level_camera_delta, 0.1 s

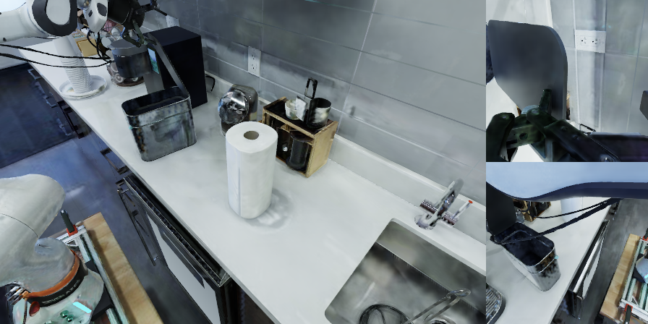R -259 254 893, 68 56 48, 46 -83 31, 88. Camera 698, 0 68 74, 100 0 0

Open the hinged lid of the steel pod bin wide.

R499500502499499499499
